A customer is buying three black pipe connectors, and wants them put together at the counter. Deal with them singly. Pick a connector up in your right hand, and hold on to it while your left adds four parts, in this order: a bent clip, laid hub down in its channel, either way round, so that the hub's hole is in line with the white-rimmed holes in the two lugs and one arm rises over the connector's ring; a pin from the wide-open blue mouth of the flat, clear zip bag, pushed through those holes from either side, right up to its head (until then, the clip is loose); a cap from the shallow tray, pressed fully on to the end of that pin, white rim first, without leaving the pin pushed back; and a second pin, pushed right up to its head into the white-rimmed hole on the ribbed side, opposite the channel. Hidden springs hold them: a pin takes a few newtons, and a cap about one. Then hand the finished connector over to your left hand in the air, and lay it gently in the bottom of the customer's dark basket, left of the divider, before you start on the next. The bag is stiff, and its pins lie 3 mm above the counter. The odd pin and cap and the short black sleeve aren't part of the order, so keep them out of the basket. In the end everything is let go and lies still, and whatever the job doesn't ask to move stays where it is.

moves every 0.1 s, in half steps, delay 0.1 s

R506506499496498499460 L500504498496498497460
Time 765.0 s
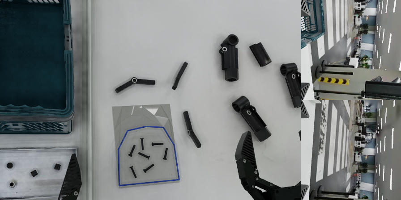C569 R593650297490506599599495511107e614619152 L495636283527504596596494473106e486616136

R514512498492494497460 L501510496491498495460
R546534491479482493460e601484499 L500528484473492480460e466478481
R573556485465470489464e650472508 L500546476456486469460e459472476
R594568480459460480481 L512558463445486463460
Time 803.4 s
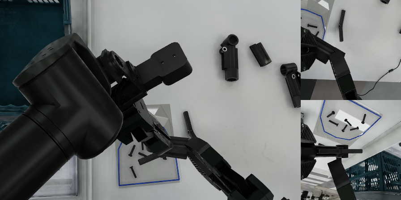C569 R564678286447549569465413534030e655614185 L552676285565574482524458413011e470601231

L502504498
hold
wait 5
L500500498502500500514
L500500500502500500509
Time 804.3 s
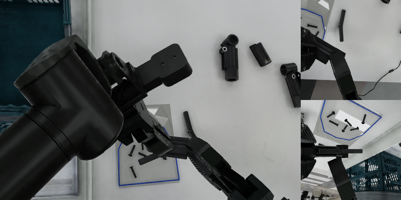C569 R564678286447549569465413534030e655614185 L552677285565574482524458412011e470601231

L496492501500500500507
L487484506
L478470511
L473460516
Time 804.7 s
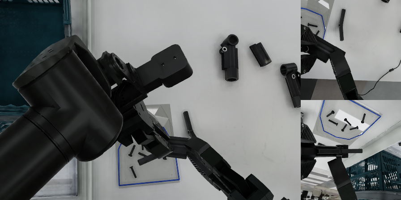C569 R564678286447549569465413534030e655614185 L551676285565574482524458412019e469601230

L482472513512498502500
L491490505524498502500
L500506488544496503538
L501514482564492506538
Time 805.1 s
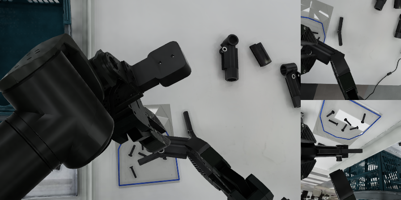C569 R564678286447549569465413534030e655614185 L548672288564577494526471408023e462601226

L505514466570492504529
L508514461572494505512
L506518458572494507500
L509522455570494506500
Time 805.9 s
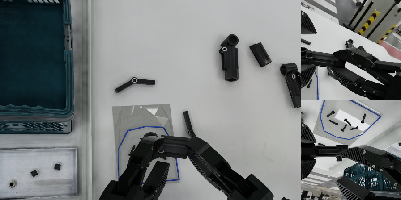C569 R564678286447549569465413534030e655614185 L549675282552538576536571440056e452613189

L505532482545494507500
L511532496525496506500
L509514524514498504500
L513512532
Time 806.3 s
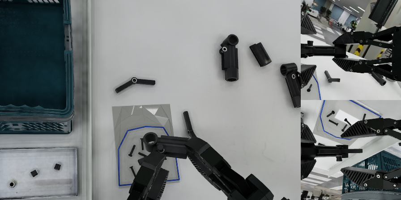C569 R564678286447549569465413534030e655614185 L551680279548516586536586464056e460619186

L507502531
L503500521
L499500510500498500469
L497498508500498500469
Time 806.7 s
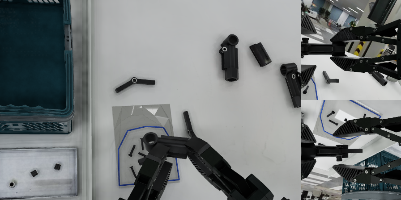C569 R564678286447549569465413534030e655614185 L553681283548515586535587465053e463621188

L497498506500500500476
L495502503500500502491
R496496499 L495504503
R496496499 L496502501
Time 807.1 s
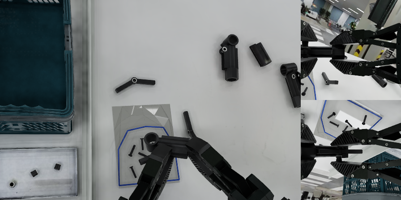C569 R564678286447549569464413535030e655614185 L553680284548515587536587465030e463621188

R496496499 L496502501
R498496500 L496504501500500500506
R498498500 L496504501
L495504503
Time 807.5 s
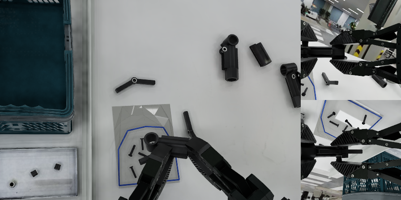C569 R564678286447549569464413534030e655614185 L553680284548515587536587466030e463621188

L495504503
L495504503
L496504501500500502515
L496504501500500502515
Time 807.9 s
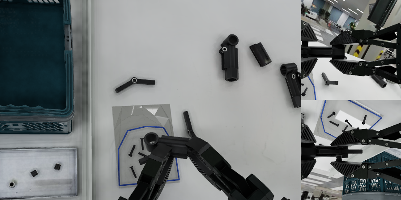C569 R564678286447549569465413534030e655614185 L553680284548514587536587466031e463621188

L491502495500500502512
R502504500 L488500486500500502505
R504504501 L478498470
R504504501 L474494456
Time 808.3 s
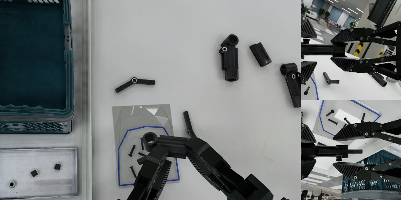C569 R563677286446548569465413534030e655614185 L552680282548515587535587466044e462620187

R504504501494502501490 L484500459491492493500
R504502501487504504490 L499502469484486483500
R506496503468514511490 L515502468469472465473
R505494505453522519490 L520506461455460453473
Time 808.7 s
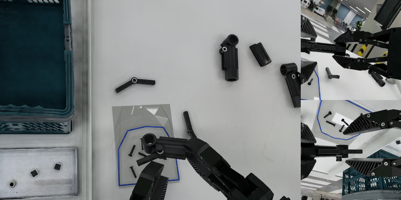C569 R563678286447553566469415543030e655614185 L550680274542519589546580461041e461620181

R503484509444528526490 L532516473446454439479
R505486507437530527490 L529530494443448435492
R504480513437530527490 L519540533446448439500
R504482513435530527490 L516548555448452444500
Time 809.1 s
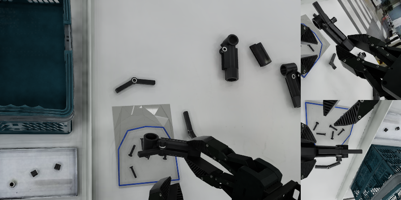C569 R563677285447569549494440579030e650617186 L557686270525541588585534460019e473625171

R502482512435532527490 L503542559464466460500
R502482512433532528490 L499534546476476474500
R502492512427534531490 L495534532488488488500
R508500515423538531490 L498526528
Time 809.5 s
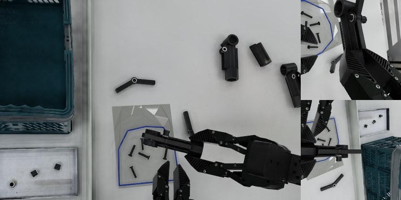C569 R563675284440576523521488597030e639622194 L560694278520556581597500476018e486628171

R506508513425536531490 L494520515
R504514513429534530490 L497508510
R506520511431532526490 L497500508e487500520
R505520509431530526490 L497500506e482498524
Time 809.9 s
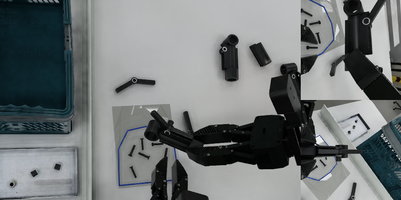C569 R563677285426568500540544580030e629623208 L560697280519556580597499477018e488629173

R505520509431530528490 L495498505
R505520509431532528490
R503518507436530525490 L497500504
R503516505440526523490 L497500504
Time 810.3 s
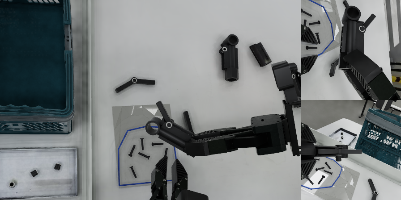C569 R563680286413549488541582541030e623618223 L560697281519556580597499477018e486629176

R501508504459518516490e497462560 L497500504e487498516
R503504505478510509490e505472537 L497500504e487498518
R508504499491504503490 L495498505
R505502497 L497498504
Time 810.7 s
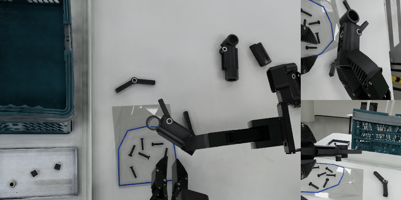C569 R563682287408537488535592516030e621612233 L560697281519556580597499477018e485629178

L495500503
L497500504
L495500503
L495500503
L497500504
L497500504
L498498502
L498498502
L497500504
L495500503
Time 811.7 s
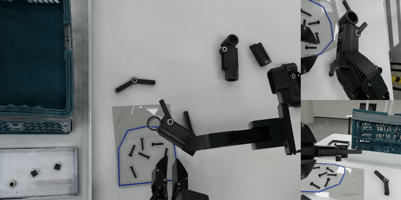C569 R563682287408536488534593514030e622612233 L560697281519556581597500477018e485629178

L496500501
L497500504
L497500504
L498500502
L497500504
L497500504
L498500502
L497500504
L497500504
L497500504
L497498504
L497498504
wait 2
L497506506
L499514510
L500522514
L501524518
L498522516
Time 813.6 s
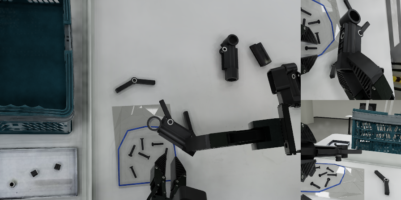C569 R563682287408536488534593514030e622612233 L560700283520556580597500477018e486629180

L498516512e500500524
L501510508e496498524
L501508508
L500506502
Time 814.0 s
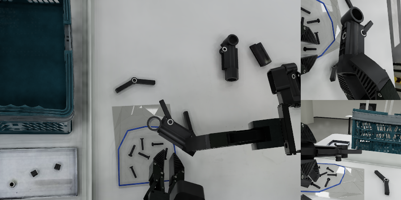C569 R563682287408536488534593514030e622612233 L560703285519556581597500477018e487629183

hold
L500504498500500500482
L500502498500500500482
L501504496498500502488e492498513
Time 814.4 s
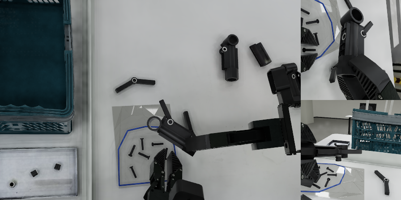C569 R563682287408536488534593514030e622612233 L559703285519555581597500477010e487629184

L500502498498500502494e492498513
L500502498500502502494
L500504498500500500494
L500504498
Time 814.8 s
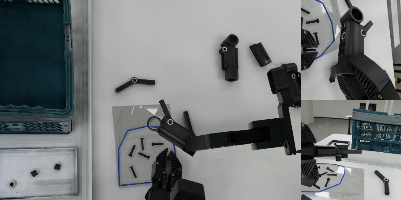C569 R563682287408536488534593514030e622612233 L560703285519556581597500477007e486628185

L500504498
hold
L498502498
L498502498
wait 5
L499496496
L499488494
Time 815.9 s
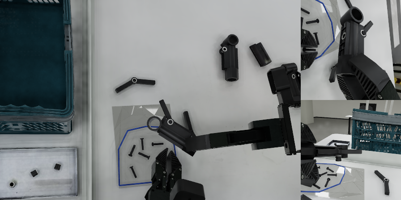C569 R563682287408536488534593514030e622612233 L560703285519556581597500477007e486628185

L497468491
L499450492504502499494
L489452492519512493494
L479462489534520489494
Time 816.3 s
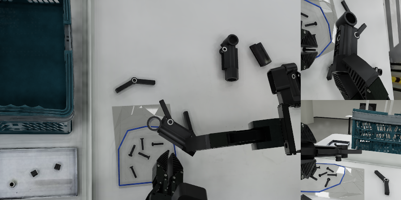C569 R563682287408536488534593514030e622612233 L559697284521553582597499475007e481628183

L464484481542526488494
L464490481549532485494
L471502494531520493494
L487506508514508498494
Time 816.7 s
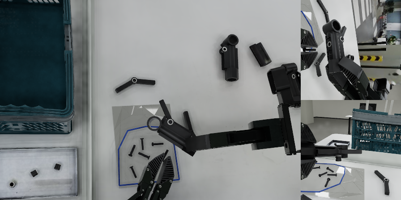C569 R563682287408536488534593514030e622612233 L553691281541524588591500458007e474626180

L509486520509504497494
L508490517
L506492511
L505492507
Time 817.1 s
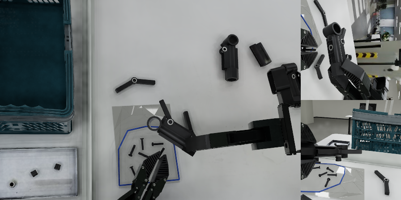C569 R563682287408536488534593514030e622612233 L553691283544520588589502455007e476626182

L503494505
L503494505
L503494505
L503494505
L503494505
L502494502
L502496502
L502496502
L502496502
L502496502
L502496502
L502496502
L502496502
L502496502
L502496502
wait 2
L500494502
L498488502
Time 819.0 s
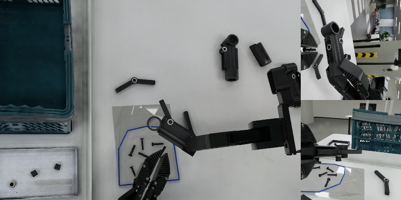C569 R563682287408536488534593514030e622612233 L554691284544520588589501455007e476626182

L493478503502502498494
L489468504505502497494
L491474505
L497482506
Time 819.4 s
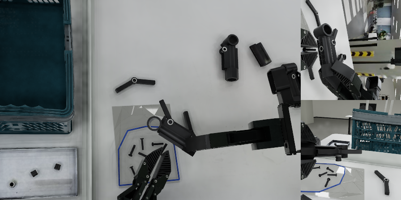C569 R563682287408536488534593514030e622612233 L553686284545517588589501454007e473626182

L499492504
L499496504
L497500504
L497500504
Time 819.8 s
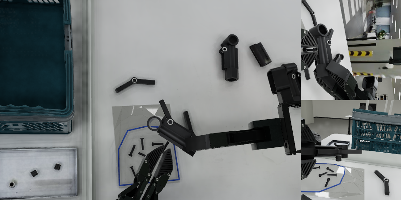C569 R563682287408536488534593514030e622612233 L553684285545517587589501454007e472625182

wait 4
L498502502
L499500504
hold
L503498505
L503498505
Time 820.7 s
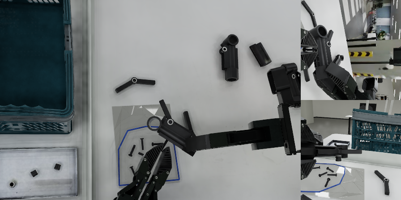C569 R563682287408536488534593514030e622612233 L553684286545517588589501454007e472625182

L503498505
L502498502
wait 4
L501498504
L503498507
L506496511502502500494
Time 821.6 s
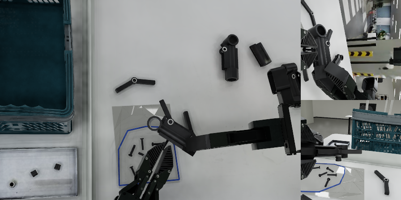C569 R563682287407536488534593514030e622612233 L553684287545517588589501454007e472625183

L508494513
L506494511
L505496509
L500498502
